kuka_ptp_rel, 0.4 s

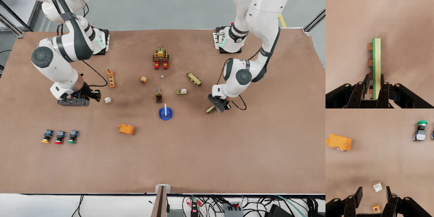R joints 43 5 -27 -126 3 130 16, 518 -365 205, 1 0 -100, 0 -100 0, 53. L joints -36 23 14 -135 -13 157 43, 482 364 19, -1 -1 -100, -80 -60 1, 27. Camera 826 28 928, -33 -2 -94, 0 100 -2

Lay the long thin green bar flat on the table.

R: PTP_REL {A1 0.00, A2 0.00, A3 -0.06, A4 0.00, A5 0.00, A6 0.00, A7 0.00}
R: GRIP(52.8)
L: PTP_REL {A1 -1.80, A2 -5.24, A3 2.31, A4 -1.09, A5 2.81, A6 -3.98, A7 -2.06}
L: GRIP(0.1)
